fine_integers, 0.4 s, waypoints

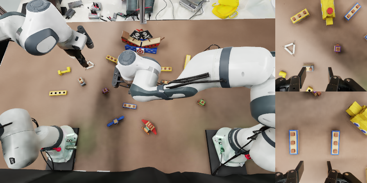R 298 62 160, 3 0 -100, 99 -14 3, 50. L 401 333 293, 0 0 -100, -83 -55 0, 49. Camera 10 0 946, 31 4 -95, 1 -100 -4
29777,6169,15971,23554,20508,302,4964,40132,33293,29324,27696,-14823,84,4857

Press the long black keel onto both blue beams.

28640,5158,16321,23851,20444,-71,4998,40135,33286,29329,27684,-14832,81,4862
